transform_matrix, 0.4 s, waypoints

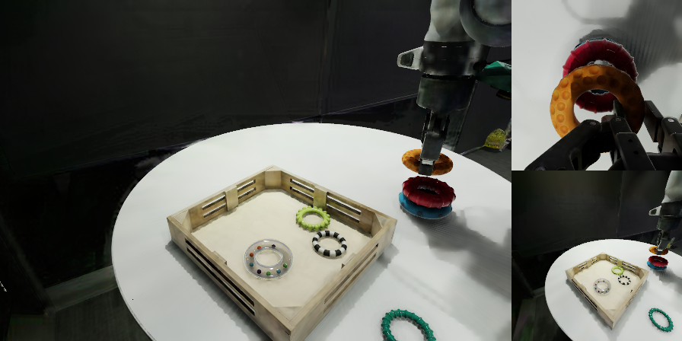R 533 44 111, -3 -1 -100, -50 87 0, 25. Camera 281 549 376, 77 -42 -49, -50 -86 -4
matrix: -0.868 -0.496 -0.032 0.533 -0.496 0.868 -0.014 0.044 0.034 0.004 -0.999 0.111; gripper: 0.025

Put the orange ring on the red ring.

matrix: -0.860 -0.511 -0.003 0.516 -0.511 0.860 -0.005 0.038 0.005 -0.002 -1.000 0.097; gripper: 0.000
